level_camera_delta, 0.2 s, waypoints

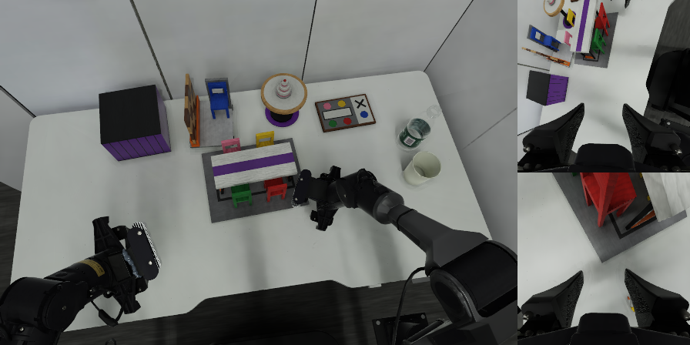R 149 818 242, -16 97 16, 28 -11 96, 68. L -217 628 90, 19 90 40, 34 32 -88, 64. Camera 860, 0 93 37, 100 0 0

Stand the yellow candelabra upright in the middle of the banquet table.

R546494521490477468499 L501500500500500500501
